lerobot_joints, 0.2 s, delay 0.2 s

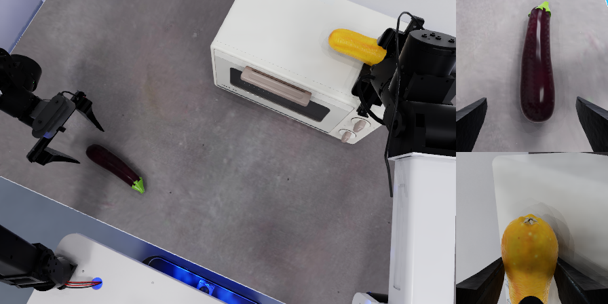R joints 16 135 144 -44 0 101, 617 -115 234, 75 23 -62, -63 0 -77, 45. L joints 30 110 76 -77 27 134, 273 367 68, -7 -56 -83, -99 16 -2, 84. Camera 231 1 759, 21 10 -97, 40 -92 -1
{"right_j1.pos": 16.5, "right_j2.pos": 135.1, "right_j3.pos": 144.3, "right_j4.pos": -43.9, "right_j5.pos": -0.1, "right_j6.pos": 100.8, "right_grip.pos": 48, "left_j1.pos": 30.2, "left_j2.pos": 109.9, "left_j3.pos": 75.6, "left_j4.pos": -76.5, "left_j5.pos": 27.4, "left_j6.pos": 134.4, "left_grip.pos": 90}

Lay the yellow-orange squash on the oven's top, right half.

{"right_j1.pos": 16.5, "right_j2.pos": 135.1, "right_j3.pos": 144.3, "right_j4.pos": -43.8, "right_j5.pos": -0.1, "right_j6.pos": 100.8, "right_grip.pos": 30, "left_j1.pos": 30.4, "left_j2.pos": 110.0, "left_j3.pos": 75.4, "left_j4.pos": -78.4, "left_j5.pos": 27.3, "left_j6.pos": 135.1, "left_grip.pos": 91}
